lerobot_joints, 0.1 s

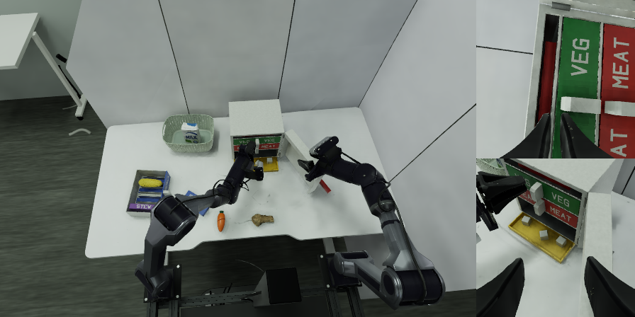R joints -1 66 -48 46 42 -62, 311 -202 261, 63 48 -61, 60 -80 -2, 48. L joints -48 116 -59 -25 -49 98, 423 -37 179, 88 -46 -9, -13 -6 -99, 8. Camera -99 32 1038, 48 -1 -88, -7 -100 -2
{"right_j1.pos": -1.1, "right_j2.pos": 65.7, "right_j3.pos": -48.1, "right_j4.pos": 45.8, "right_j5.pos": 41.7, "right_j6.pos": -62.1, "right_grip.pos": 48, "left_j1.pos": -48.0, "left_j2.pos": 116.3, "left_j3.pos": -59.3, "left_j4.pos": -24.8, "left_j5.pos": -49.3, "left_j6.pos": 98.2, "left_grip.pos": 8}

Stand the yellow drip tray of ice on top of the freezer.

{"right_j1.pos": 4.1, "right_j2.pos": 60.7, "right_j3.pos": -44.8, "right_j4.pos": 22.6, "right_j5.pos": 38.6, "right_j6.pos": -33.3, "right_grip.pos": 40, "left_j1.pos": -44.4, "left_j2.pos": 111.6, "left_j3.pos": -56.0, "left_j4.pos": -14.1, "left_j5.pos": -40.9, "left_j6.pos": 76.0, "left_grip.pos": 2}
